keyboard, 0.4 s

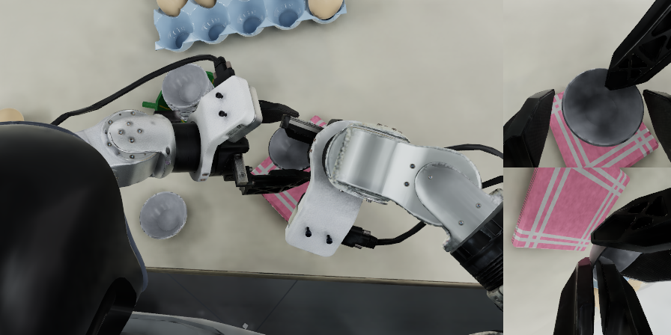R -90 647 294, -37 81 45, -83 -51 24, 4. L -114 644 301, 84 51 17, 21 -2 -98, 68. Camera 727, -22 89 39, 97 24 0

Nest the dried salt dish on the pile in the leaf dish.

R> x4 L> x23
